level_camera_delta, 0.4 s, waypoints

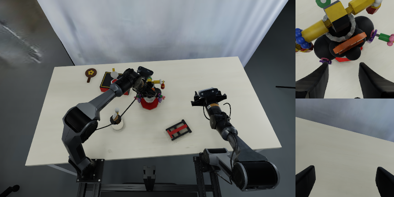R 283 724 484, -2 40 92, 97 -23 12, 77. L -27 737 504, 19 91 36, 87 2 -49, 37. Camera 934, -1 85 53, 100 1 0

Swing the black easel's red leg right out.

R500500500500500500501 L597558416487536510501
